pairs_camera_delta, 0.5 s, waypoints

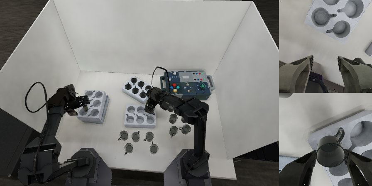R 78 104 1042, 0 55 84, -43 75 -49, 48. L -332 108 868, 3 52 86, 92 -35 18, 46. Camera 1030, -2 -53 -85

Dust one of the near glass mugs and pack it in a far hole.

R: position x=-4 y=+3 z=+17 rotation rx=-0.1 ry=-0.2 rz=+0.1 grip=-12 | L: position x=+0 y=-1 z=+0 rotation rx=+0.1 ry=-0.2 rz=+0.0 grip=+1
